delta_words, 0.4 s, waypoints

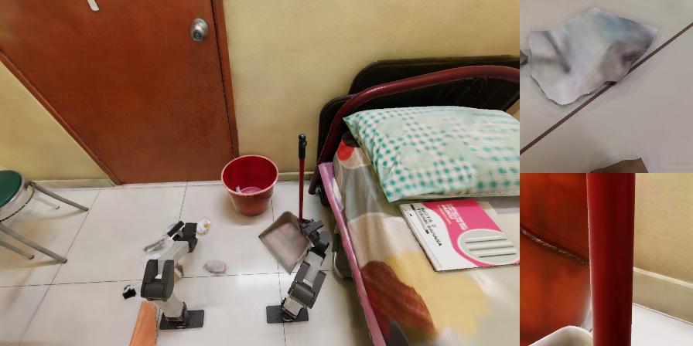R 218 1045 503, -47 3 88, 87 -12 47, 17. L -425 1191 435, -55 72 41, 60 0 80, 36. Camera 1209, 0 78 63, 100 0 0

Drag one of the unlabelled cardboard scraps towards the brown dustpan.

R up 10 away 4 tipaway 1 tipright 1 close 17 L right 70 down 20 near 20 tipnear 1 tipright 1
